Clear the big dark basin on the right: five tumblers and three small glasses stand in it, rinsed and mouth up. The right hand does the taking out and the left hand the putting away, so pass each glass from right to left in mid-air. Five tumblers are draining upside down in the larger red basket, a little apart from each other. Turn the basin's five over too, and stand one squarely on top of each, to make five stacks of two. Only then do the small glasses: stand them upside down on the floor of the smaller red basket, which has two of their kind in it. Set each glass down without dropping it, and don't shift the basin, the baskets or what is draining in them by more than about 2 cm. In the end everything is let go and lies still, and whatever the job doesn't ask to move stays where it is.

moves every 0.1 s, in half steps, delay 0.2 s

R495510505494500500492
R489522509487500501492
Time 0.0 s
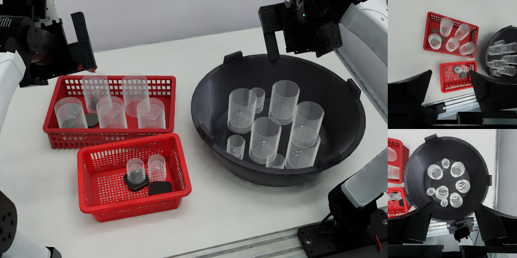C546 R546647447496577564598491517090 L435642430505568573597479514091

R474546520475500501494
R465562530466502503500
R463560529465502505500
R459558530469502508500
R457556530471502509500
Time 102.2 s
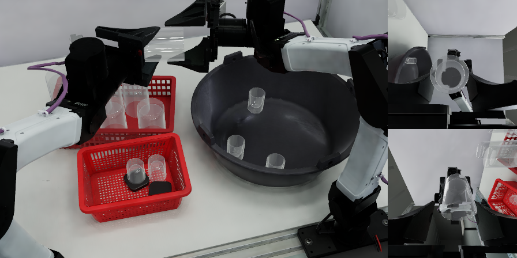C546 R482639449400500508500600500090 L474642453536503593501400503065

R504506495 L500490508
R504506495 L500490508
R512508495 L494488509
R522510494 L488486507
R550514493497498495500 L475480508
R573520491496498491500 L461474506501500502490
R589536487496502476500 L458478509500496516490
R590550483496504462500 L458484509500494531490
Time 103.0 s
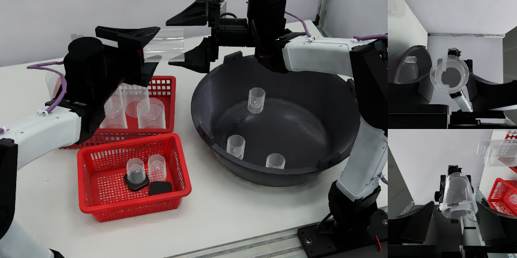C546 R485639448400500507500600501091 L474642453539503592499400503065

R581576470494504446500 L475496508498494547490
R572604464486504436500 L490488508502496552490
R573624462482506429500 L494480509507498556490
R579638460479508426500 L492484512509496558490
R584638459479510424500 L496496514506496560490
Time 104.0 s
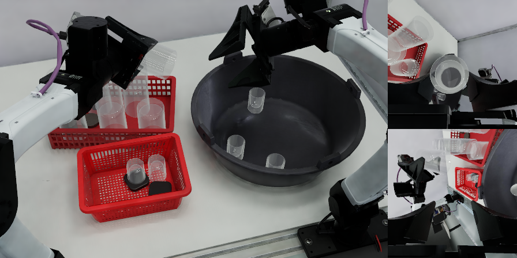C546 R511653440417552519554584505064 L469652456525531592555418513065

R600612444483510425500 L490502522503492563490
R601608443485510425500 L487500523503492563490
R600610438484510423500 L485500523504492561490
R601614434482510422500 L483500522504492561490
R603626435480510422500 L483500522504492561490
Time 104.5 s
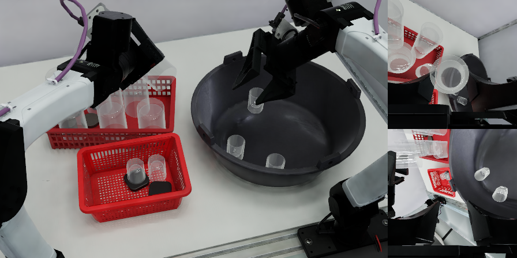C546 R524664435441576527579561502063 L469658458511542590581444516065

R588608445478508436500 L485488519506492545490
R585608447478510436500 L484486521506492545490
R570586455481508449500 L485476517508492531490
R562596455481508449500 L486478519508492531490
R557598458480510451500 L491484516508492531490
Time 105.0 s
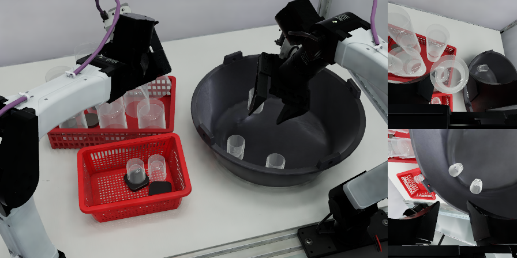C546 R533675430466589530593536499063 L468663460498546589594470517065

R554598461480510451500 L491488516506492531490
R550592468483510456500 L492488514507492527490
R546578475483510462500 L492480514509492521490
R542574476483510462500 L490478514509492519490
R540568474483508464500 L490480514510492517490
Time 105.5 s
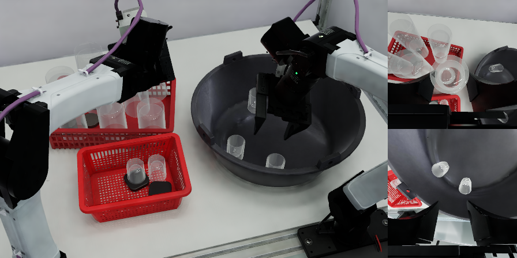C546 R536685428481594530598521496063 L468667460490546588597486518065

R539568471483508464500 L494484513510492517490
R541568470481508464500 L494486513510494517490
R543566470483508464500 L496486514510494515490
R543562470483508464500 L496486515511494513490
R545558471482506466500 L494486515511492511490
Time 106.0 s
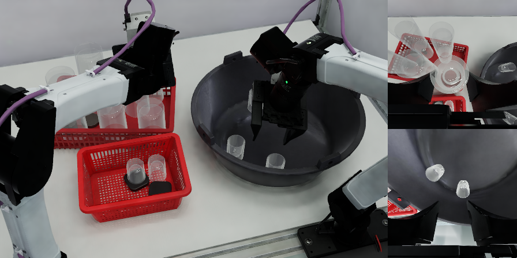C546 R536689428488595530599514494063 L468669460486546588598497518065

R545552471481506470500 L494486513509492511490
R546548469483506472500 L495484511511492507490
R546544469482504474500 L497482512511494505490
R546544467482504474500 L497478512510494503490
R544544467482504474500 L495480511510494501490
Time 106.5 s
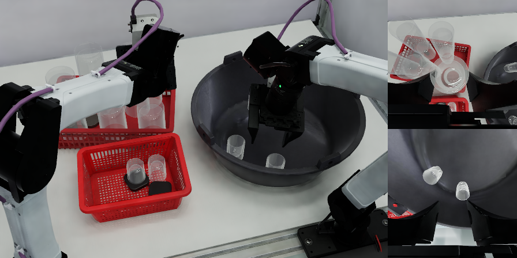C546 R535691429492595531599511493063 L468671460483545588598502518065

R546544467480504474500 L495482509510494501490
R547544465480504474500 L495482509510494501490
R545544465480502474500 L495482509510494503490
R547544465480502474500 L495482509508494502490
R547544465480502474500 L495484509508494502490
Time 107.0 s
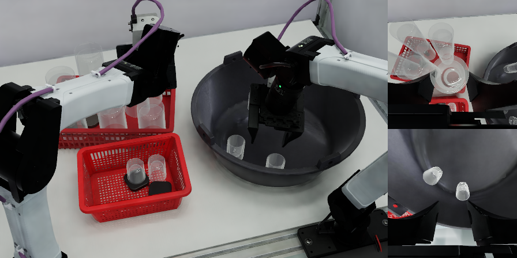C546 R535691429492595531599511492063 L468670461483544588598502518065

R547544465480502474500 L495482509508494502490
R547544465480502474500 L496484507508494502490
R547544465480502474500 L496482507508494500490
R542538468482502476500 L495482509508494500490
R534524474486502482500 L496482507508494502490
R521508483493502488500 L496482507508494502490
R516502488496502493500 L496482507508494502490
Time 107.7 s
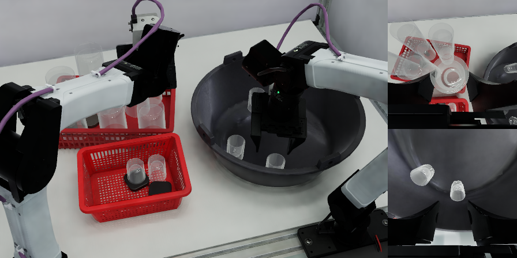C546 R539696426500597525600503491063 L468670461483544588598502518065

R514502487496502493500 L495482509508494500490
R511502489495502495500 L496482507508494502490
R511502489495502495500 L496484507508494500490
R509502488495500495500 L498484508508496500490
R509502488495500495500 L498484508508496500490
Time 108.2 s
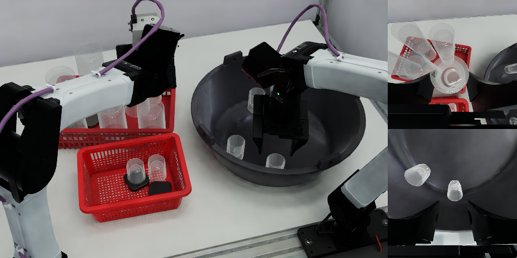C546 R540696426501597525600501491063 L467670461482544588598502519065

R509502488495500495500 L500484508508496500490
R509502488495500496500 L498486508506496500490
R509502488495500496500 L498486506506496500490
R509502490 L498486508506496500490
R506502491 L498486506506496500490
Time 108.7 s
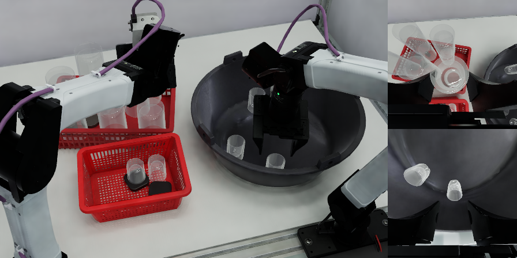C546 R540696426502597525600501491063 L467670461482543588598502519065

R506502491 L498486506506496500490
R506508491 L501492504506496500490
R507512489 L502496501506496500490
R507528489 L505508497508496500490
R505536491 L505520495508496500490
R499532496 L502522494506496502490
R496528501 L500516500506496500490
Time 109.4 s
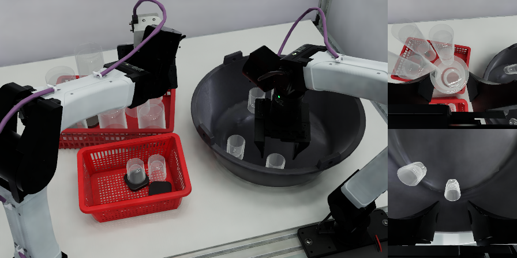C546 R542699424504597523600498491063 L468671460482543589598503519065

R491522504 L498508506509494498490
R493524504 L496508507509494498490
R493522502 L496512505506494500490
R495520503 L496512505506496500490
R495518503 L496510505506496500490
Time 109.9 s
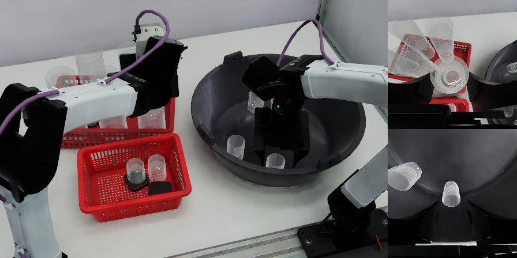C546 R542704424504597522600498491063 L468675459482542589598503519065

R495518503 L496510505506496500490
R495514503 L498504506506496500490
R496510501 L497502503504496501490
R496504501 L495502503
L496502501
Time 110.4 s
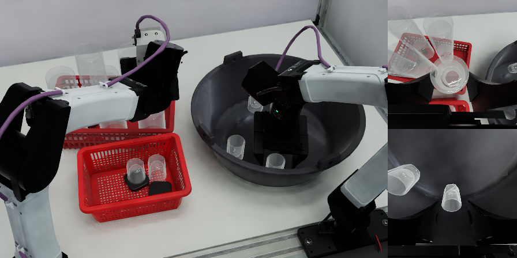C546 R541706424503597523600499491063 L469677460482541589598502519065

L496502501
L496502501
L496502501
L496502501
L496502501
L496502501
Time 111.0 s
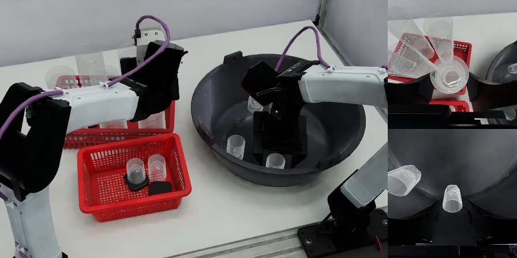C546 R541707424503597523600499491063 L469677460481541589598502520065

L498504501
hold
hold
hold
L499504498
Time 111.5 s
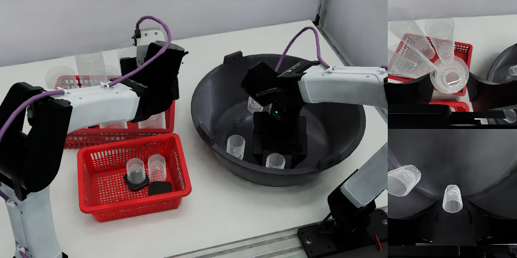C546 R541707424503597523600499491063 L468677460480540590598502521065

L499504498
L499504498
L499504498
L499504498
L499504498
hold
L501504498
L499504498
L499504498
hold
L499504498500500500516
L499504498500500500516
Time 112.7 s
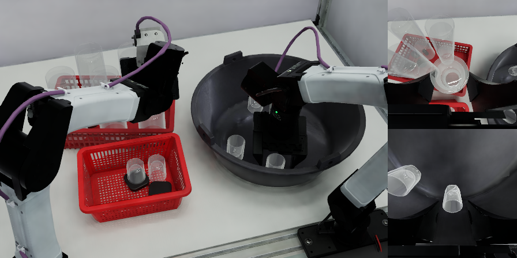C546 R541707424503597523600499491063 L468677460480539590598502521065

L499504498498500499515
hold
hold
hold
hold
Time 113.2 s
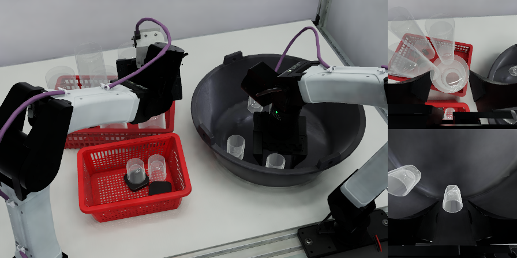C546 R541707424503597523600499491063 L468677460480539590598502521080

L502486494
L503474488
L506446479
L510414472
L510400472505500497500
L505392466506500491500
L500402463505502491500
R500500500500500500460 L499426458501508480500
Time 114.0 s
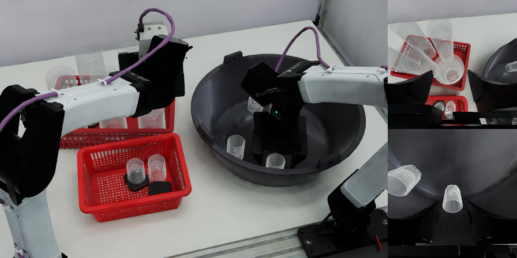C546 R541707424503597523600499491063 L470668457481539590598503519080

R500500500500500500460 L501440459500516469500
R500500500500500500460 L506454456500526456500
R502500501501500498461 L508468455499532452500
R502500501501500498461 L506484454495534449500
R500500500501500498461 L516484457496538447500
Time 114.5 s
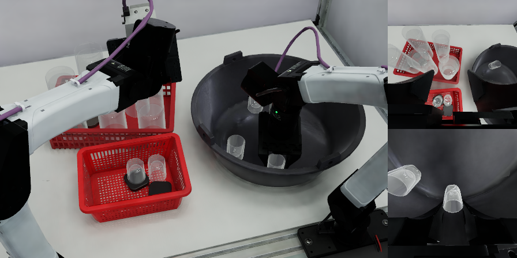C546 R541707424503597523600499491040 L469656450494539592598487512080

R502486501 L526478457499540444496
R502474501 L530472458501540442500
R500444500499502504490 L531466461503540443500
R498414501497502510490 L531464463505538445500
R492404506500502515490 L531466469504534454500
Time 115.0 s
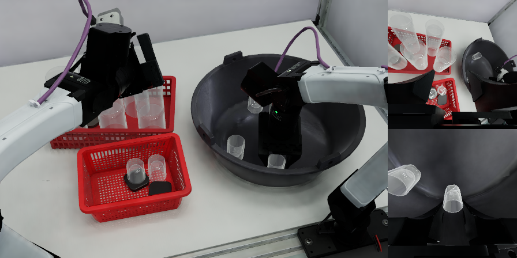C546 R542706423504598522600498491040 L467655442520539590592460497077

R486394506498500522490 L531466469505532458500
R485396500495500528490 L531464471505532460500
R482390499492498531490 L525466470505530460500
R482408497495498528490 L521468475505526466500
R470412496493496531490 L522466471506526464500
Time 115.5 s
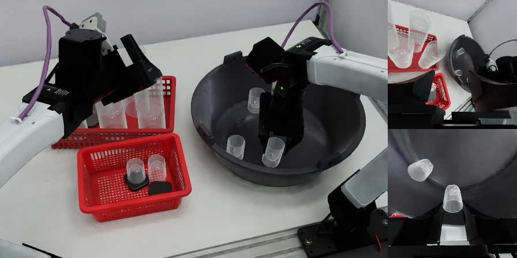C546 R538690425493598519599509489040 L469652438540532586579441485077

R460414495490496537490 L522462467507530460500
R455416498491496539490 L519464468506528462500
R443416505490498545490 L517458461508532457500
R431426504486496550490 L520450456509536453500
R420426505483496555490 L520450449508540446500
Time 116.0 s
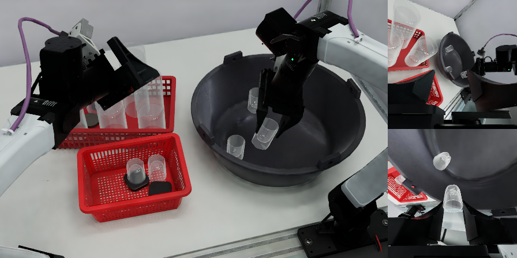C546 R531677425472595514595529488040 L469649434555522581562425477077

R412420509483498562490 L521446446509542444500
R407412514486500567490 L523444446511546443500
R402406519489502572490 L521444448511546443500
R401402521489502572490 L518448457513542452500
R399398522488502573490 L515458467511536459500
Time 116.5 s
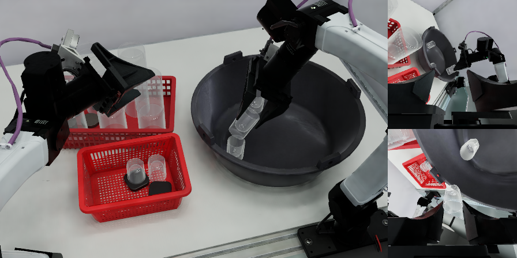C546 R519669425449586503585551483040 L470646428570503571535412469077

R401396523488502573490 L513466475509528474500
R401392523490500576490 L508472477509520484500
R401392521490500576490 L505478481508514492500
R408400516487498571490 L502486484505510495500
R429418510490496558490 L501496488502506499500
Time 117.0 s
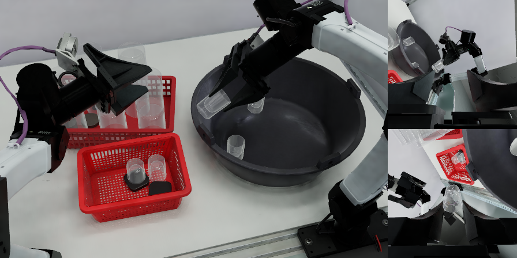C546 R504658429422563500561575475040 L472641426577487562515409462077

R438420508492494552490 L500502492
R446422506495494548490 L500504492
R451426505498494545490 L500504492
R458434503499494541490 L500504492
R468440502501494534490 L500504492
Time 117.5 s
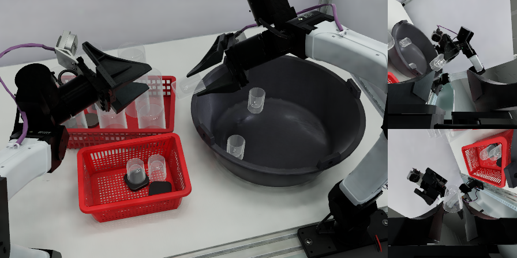C546 R493651431410543497541585467040 L472640425578486561514409461077

R475444501501494534490 L500504492
R477446500501494534490 L500502494
R478450496501494534490 L500498494
R478448496503494534490 L499496496
R480446497505494536490
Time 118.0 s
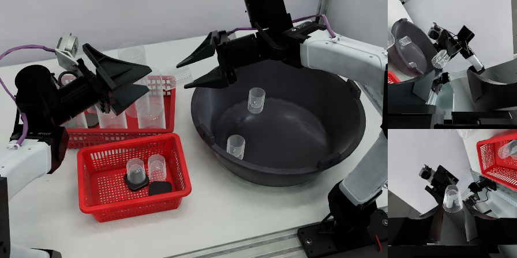C546 R488647432404529497528588462040 L472641425579486560514409462077

R486448498506494531490
R490452497507494529490
R493452496507494529490
R496458493508494525490
R498462493509494521490
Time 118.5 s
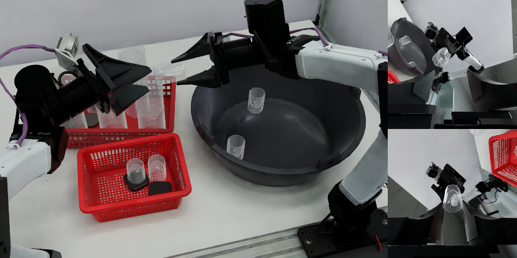C546 R486645433402519497519590459040 L472641425579486560514409462077

R500462494510494517490
R500464492511494513490
R500470492509494511490
R502474492509494511490
R502474492509494511490
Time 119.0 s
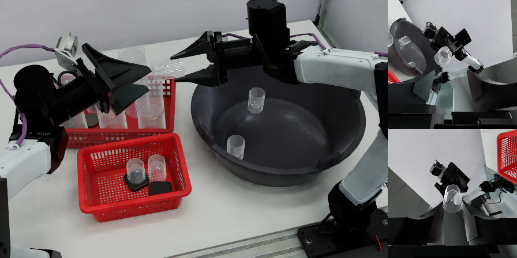C546 R485643433401514497515590459040 L472640424579486560513409461077

R502474492509494511490
R502474492510494509490
R502476494510494509490
R502476494510496509490
R502476494510496509490
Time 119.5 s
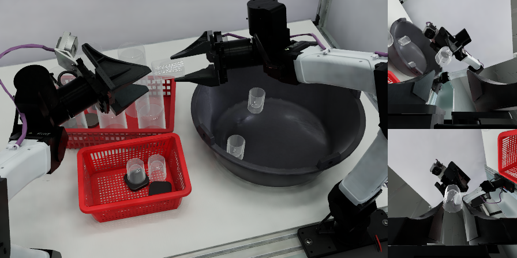C546 R485643433401514496514590459040 L472640424579486560513409461077

R502474494510496509490
R502476494510496509490
R502476494510496509490
R502476494510496509490
R502476494510496509490
R502474494510496509490
R502476494508496508490
R502480494507496506490
R501482496505498505490
R501484496505498504490
R501484498505498504490
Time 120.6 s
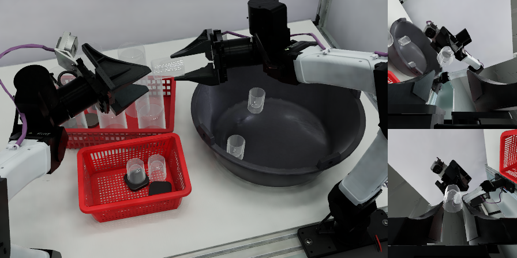C546 R485642432401512495513591461040 L472640424579486560513409461077

R501484498505498504490
R501484498505498504490
R501484498505498504490 L504502507500502500500
R501484498505498504490 L506504514
R501484498505498504490 L518504532500506500500
R501484498505498504490 L529504547500508500500
R501486498505498504490 L542492551502508501500
R500486500505500504490 L550480543506508500500
R500486500505500504490 L545474527508506500500
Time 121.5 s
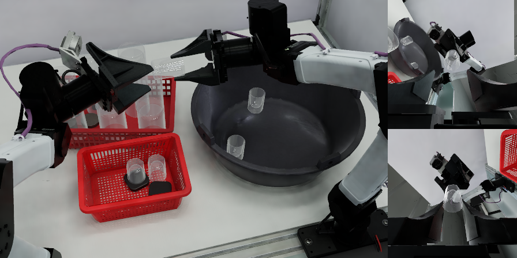C546 R485642432401512494513591461040 L474644430580489559513408464077

R500486500505500504490 L533476524508502500500
R500486500505500504490 L518482519506498500460
R500486500505500504490 L510488515506498500460
R500486500505500504490 L507490512506498502460
R500484500505500504490 L508494510504498501461
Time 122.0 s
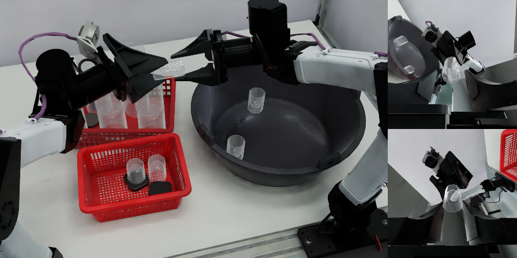C546 R485642432401512494513591461040 L479641433582487555511408462039

R500484500505500504490 L508494510504498501462
R500486500505500504490 L507494512504498501462
R500486500505500504490 L508494510504498501462
R500486500505500504536 L508494510
R500486500505500504536 L508494510
R500486500505500504535 L507496512
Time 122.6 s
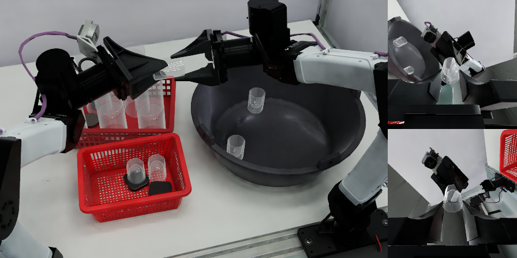C546 R485642432401512494513591461040 L479641433582487555511408462039

R500492500501500502505 L508494510
L506490510
L504486507
R502506501 L503486505
R512506501 L499484504
